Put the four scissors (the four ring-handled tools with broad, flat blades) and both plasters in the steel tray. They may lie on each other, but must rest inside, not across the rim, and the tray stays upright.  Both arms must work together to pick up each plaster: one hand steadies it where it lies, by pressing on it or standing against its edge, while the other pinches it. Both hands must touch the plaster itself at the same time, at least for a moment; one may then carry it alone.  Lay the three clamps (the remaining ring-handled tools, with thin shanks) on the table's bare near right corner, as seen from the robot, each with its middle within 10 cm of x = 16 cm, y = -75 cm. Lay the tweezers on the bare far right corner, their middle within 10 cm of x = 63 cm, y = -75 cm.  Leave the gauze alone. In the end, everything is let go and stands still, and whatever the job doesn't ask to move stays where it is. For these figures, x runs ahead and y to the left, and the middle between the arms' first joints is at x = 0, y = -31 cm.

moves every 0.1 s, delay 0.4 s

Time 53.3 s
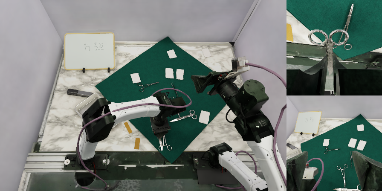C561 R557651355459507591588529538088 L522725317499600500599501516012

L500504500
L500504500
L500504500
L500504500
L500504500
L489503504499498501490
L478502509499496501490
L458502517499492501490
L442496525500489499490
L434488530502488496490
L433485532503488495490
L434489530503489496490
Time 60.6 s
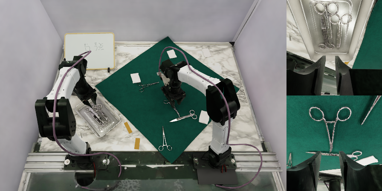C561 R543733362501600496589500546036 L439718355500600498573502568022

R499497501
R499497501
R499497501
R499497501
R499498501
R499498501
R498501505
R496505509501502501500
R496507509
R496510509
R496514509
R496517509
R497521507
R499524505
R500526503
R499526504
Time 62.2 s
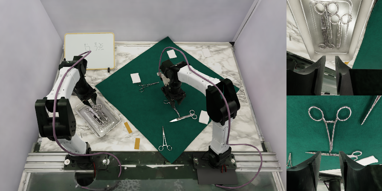C561 R543733362501600497589500546036 L439718355500600498573502568022

R499525505
R499524505
R499524504
R499524504
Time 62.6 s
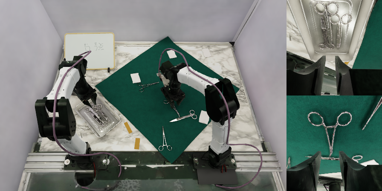C561 R543736362501600498589500546036 L439718355499600498573502568022

R499521504
R500518503
R500515503
R500513503
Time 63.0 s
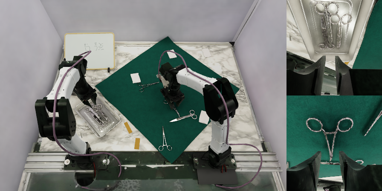C561 R543739363501600498589500546036 L439718355499600498573502568022

R500513503
R500513502
R500512502
R500507501
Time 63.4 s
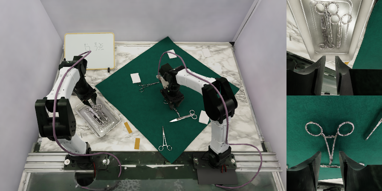C561 R543741363501600498589500546036 L439718355499600498573502568022

R500506501
R499506500
R499506500
R499506500
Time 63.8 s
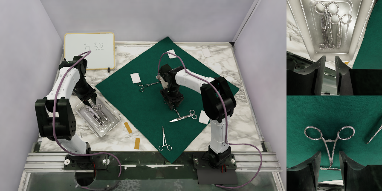C561 R542742363501600497589500546036 L439718355499600498573502568022

R499505500
R499505500
R499505500
R499505500
R499505500
R499505500
R499505500499500500495
R499505500499500500495
R499505500499500500492
R499505500499500500492
R499505500499500500492
R499505500499500500492
R499505500499500500492
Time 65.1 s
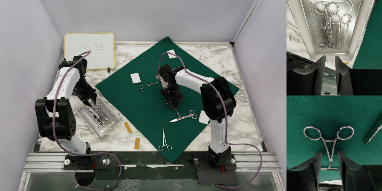C561 R543742363501600498589500546033 L439718355499600498573502568021

R499505500499500500492
R498505499499500501492
R498505499499500501492
R499505499499500501493
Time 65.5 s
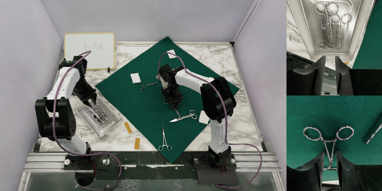C561 R543742363502600498589500546024 L439718355499600498573502568021

R499505499499500500494
R499506499499500500495
R499505499499500500495
R498499501498500501506
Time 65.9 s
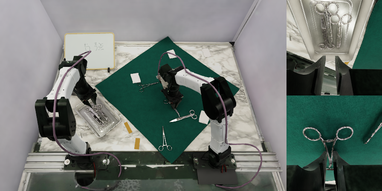C561 R543742364502600498589499545013 L439718355499600498573502568021

R496493504
R496481503
R497468503
R498453500
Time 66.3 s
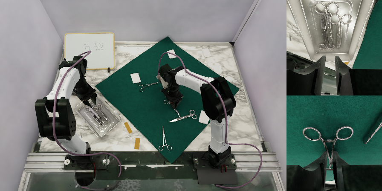C561 R543742364502600498589499545012 L439718355499600498573502568021

R500441497
R502450494
R503460492
R504469491
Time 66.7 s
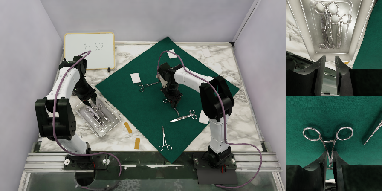C561 R542741365503600497589499545012 L439718355499600498573502568021

R502472493
R501473496502499502500
R500473498503499503500
R499475499503499503500
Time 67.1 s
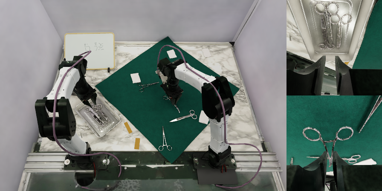C561 R542734365503600495589499545012 L439718355499600498573502568021

R499481500503499503500
R499491500
hold
R501506499
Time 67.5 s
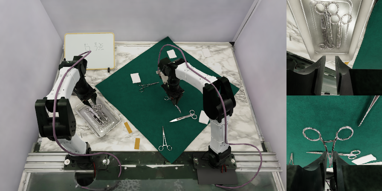C561 R542731364504600495589499545012 L439718355499600498573502568021

R500506500
R500506500
R500506500
R500506500
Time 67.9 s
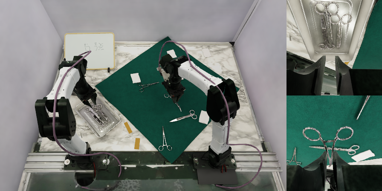C561 R542726364501600498589500545012 L439718355499600498573502568021

R500505500
R500505500
R500505500
R500505500
R500504500
R500503500
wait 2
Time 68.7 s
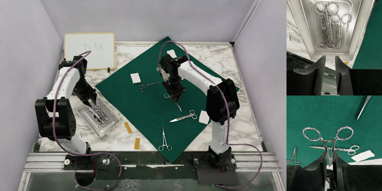C561 R542726364501600497589500546012 L439718355499600498573502568021

hold
hold
hold
R512499497500502500490
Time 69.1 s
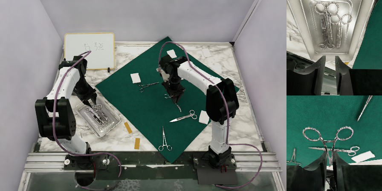C561 R542727364501600497589500546012 L439718355499600498573502568021

R524499494500504500490
R545498489500507500490
R559490488503509501490
R567484489506510503490
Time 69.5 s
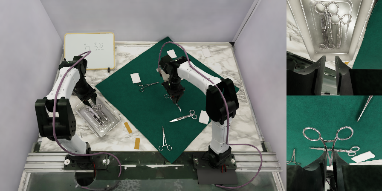C561 R542727364501600497589500546012 L439718355499600498573502568021

R570483489507509503490
R571487489506508502490
R571491487505507501490
R571493486504507501490
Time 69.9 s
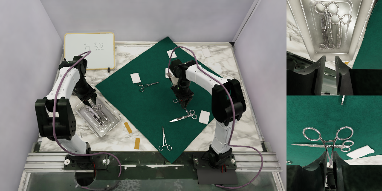C561 R557731358504600491593500538012 L439718355499600498573502568021

R572493485504507500490
R573493485504506500490
R573493485504505500490
R573494485504505500490
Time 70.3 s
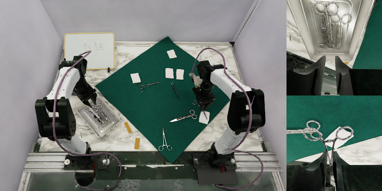C561 R580729353501600493597501524012 L439718355499600498573502568021

R573494484503504499490
R571496485503504499490
R569497487503503499490
R554510495503501499490
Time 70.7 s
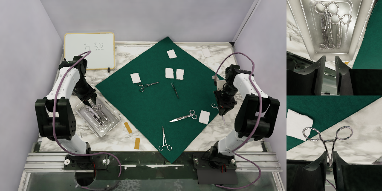C561 R604729348499600494599502511012 L439718355499600498573502568021

R539521501503499498490
R520528505503497498490
R509531507502496499490
R505527504
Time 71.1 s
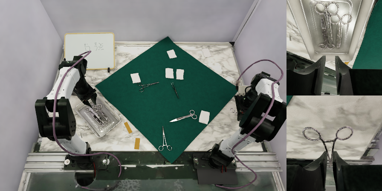C561 R625729340497600494600503499012 L439718355499600498573502568021

R504522505
R504512506503499498490
R503505505503500498490
R503501505502500499514
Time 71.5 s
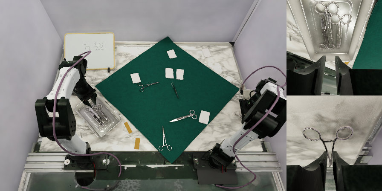C561 R631738340497600495600503500012 L439718355499600498573502568021

R502500503501500499511
R501499502501500500509
hold
hold
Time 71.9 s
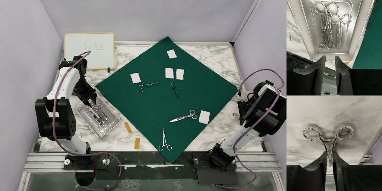C561 R632742340498600496600502501012 L439718355499600498573502568021

hold
hold
hold
hold
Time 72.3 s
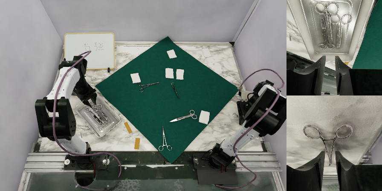C561 R632742341498600497600502501022 L439718355499600498573502568021

hold
R500481501 L512501499502506500506
R500463501 L524502499503512500506
R500448500 L547503497505522499505
R498439498 L562504495507530499500
R492443490 L572504493509535499500
R486450483 L575503495511537498500
R483464479497500502500 L575502497512538497500
R483474480497500502500 L574503499513538497500
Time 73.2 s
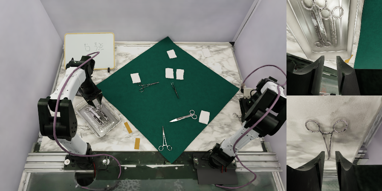C561 R633735343499600498600501502022 L448719355499600499582501557027

R488482486 L575504502513538497500
R492487491 L578503506513538496500
R494491494 L580501509514539495500
R496492495 L581500509514539494500
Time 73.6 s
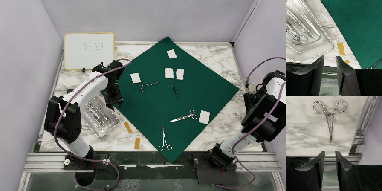C561 R632723341499600498600501502022 L472720351503600507598496521027

R497492496 L582499507515540494500
R497492497 L583499506515540493500
R498494498 L583499505515541493500
R499497499 L584498505514541492500
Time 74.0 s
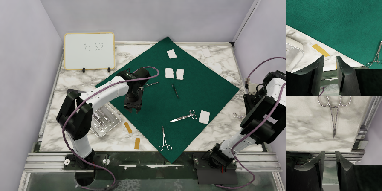C561 R630721339498600497600502502022 L495722348509599513598493480027

L585498505514541492500
L586498503514542491500
L583498500513540491500
L580498498511538491500
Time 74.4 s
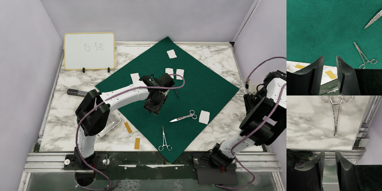C561 R629719337498600497600502502022 L519724347520597517582493443027

R502500501 L561503499509531492500
L542508498506525493500
L520513497504516496500
L515512500503510495500
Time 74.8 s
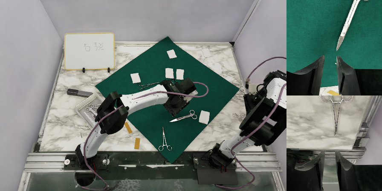C561 R629719337498600497600502502022 L544726348532593518555498416027

L513508500502506495500
L510507498500505496500
L509504497500504497500
L508503497499504497500
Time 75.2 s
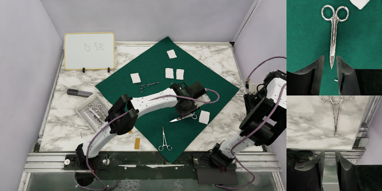C561 R629719337498600497600502502022 L554730347538591516536501407027

L507503497499503497500
L507503497499503497500
L507502497500503497500
L504503497
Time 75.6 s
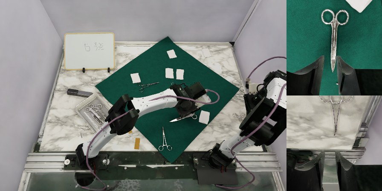C561 R629719337498600497600502502022 L555731348539590516534502406027

L502503498
L501501498
L501498499
hold
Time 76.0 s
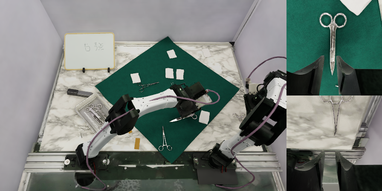C561 R629719337498600497600502502022 L557731348542590515532501405027

hold
hold
hold
hold
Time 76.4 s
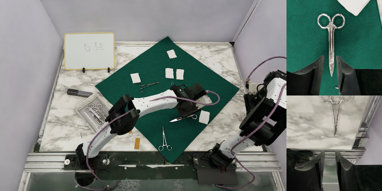C561 R629719337498600497600502502022 L557732347542589515531501405027

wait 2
L502502501
L505506502
L505509502
L505511502
L505510502
L505508502
L504511502
L502514501
L502515501
L502516501
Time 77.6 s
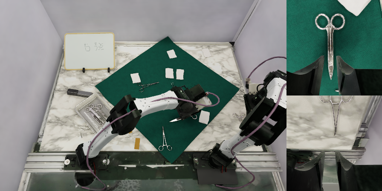C561 R629719338498600497600502502022 L558735347542590514531501405027

L501517501
L501518500
L501514501
L501510501
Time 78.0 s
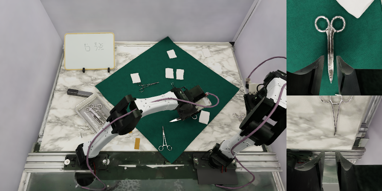C561 R629719338498600497600502502022 L558737347543589515531501405027

L501507501
L500506500
L500506500
L500506500
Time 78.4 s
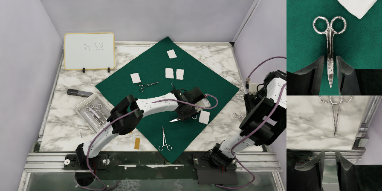C561 R629719338498600497600502502022 L558740347542589514531501405027

L499506500
L499506500
L499506500499500501473
L498506499499500502473
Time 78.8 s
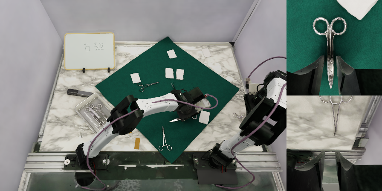C561 R629719338498600497600502502022 L559740347543589515531501405027

L497506500499500502483
L497505500500499502489
L497505500500499502489
L497505500500499502489
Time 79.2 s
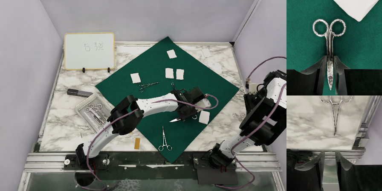C561 R629719338498600497600502502022 L559740347544589515531501405015

L503499502
L509493504
L507480503
L502468501
L494453497
L493439497
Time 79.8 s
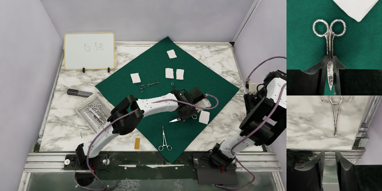C561 R629719338498600497600502502022 L560740347544589514531500405012

L498443499501500497490
L501451500502500495490
L501463500502500496490
L501467500502500495490
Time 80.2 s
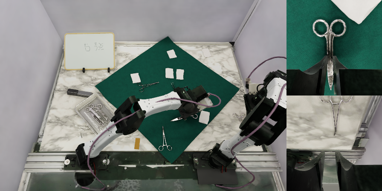C561 R629719338498600497600502502022 L560738348539591513531500405012

L504466502503500494490
L506465503503500493490
L506466503503500493490
L506468503503500493490
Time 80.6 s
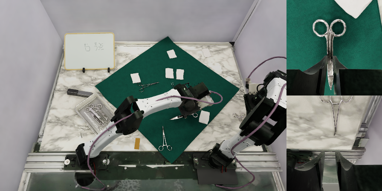C561 R629719338498600497600502502022 L558733347537592512531500405012

L505473502503500494490
L503480502502500496490
L502491501
hold
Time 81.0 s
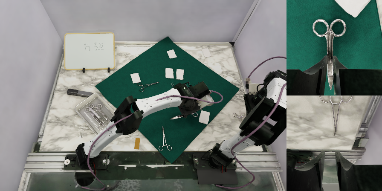C561 R629719338498600497600502502022 L559731347538592512531500405012

L498508499
L498508499
L498508499
L499508499
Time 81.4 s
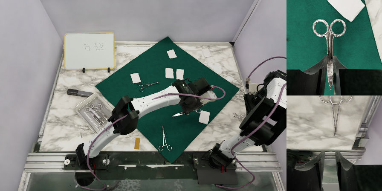C561 R629719338498600497600502502022 L560723348544589515531501405012

L499508499
L499508500
L499508499
L499507500
L499507500
L486507500498493502490
L473506501497485503490
L450503503496472503490
L439485509498462500490
L433469517501453496490
L432464524504448494490
L429473524504445495490
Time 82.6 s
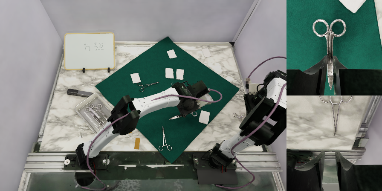C561 R629719338498600497600502502022 L556728346538592513533499406012

L424485518502445498490
L422491515502445499490
L420492514503445500490
L418490513504445500490
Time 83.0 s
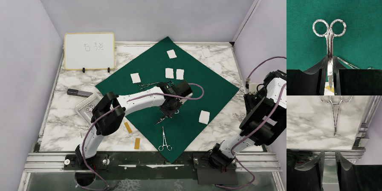C561 R629719338498600497600502501022 L532727346524595522569500428012

L416490512504445501490
L413492509505446502490
L411494507505446504490
L409496505506447505490
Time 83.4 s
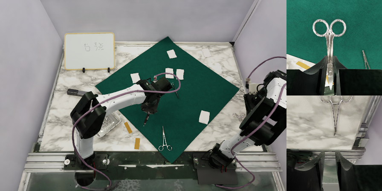C561 R629719338498600497600502501022 L508725350508595531596501471012

L409496504506448506490
L410498503507450506490
L411499502507452507490
L429511500506462507490
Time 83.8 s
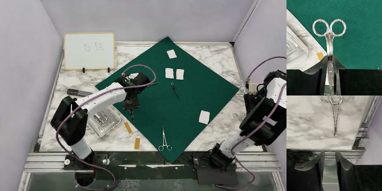C561 R629719338498600497600502501022 L484723354491594534597502523012

L446523498505472507490
L469532497503484505490
L484534501503491504490
L491527507504495502490
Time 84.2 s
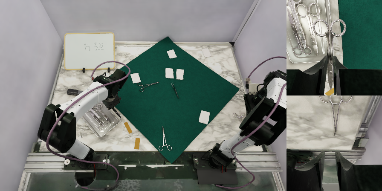C561 R629719338498600497600502501022 L462723356474592530578501562012

L493524508504496503490
L492517506503496503490
L492510504502497503490
L491505503502497503514
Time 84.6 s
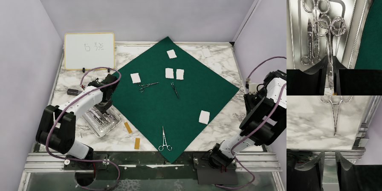C561 R629719338498600497600502501022 L450731354465590524563504577012

L491504501501497504510
L490504499500497504509
L489505498499497504500
L490505497499498504500
